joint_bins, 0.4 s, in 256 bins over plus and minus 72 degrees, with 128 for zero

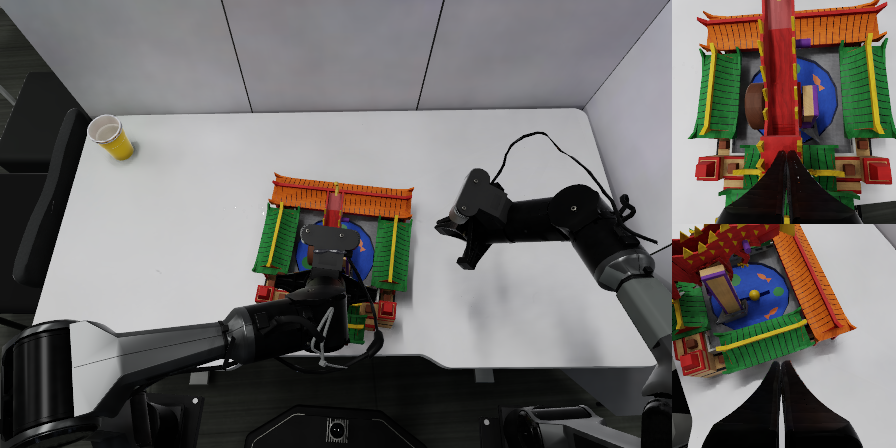R joints 6 81 -53 43 52 -84, 298 -166 206, 28 58 -76, 90 -43 1, 0. L joints -71 94 -67 36 61 -78, 221 23 184, 50 1 -87, -12 -99 -8, 0. Camera 2 -5 852, 42 2 -91, 1 -100 -2

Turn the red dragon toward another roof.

128 128 128 128 128 128 0 131 128 122 126 132 133 0
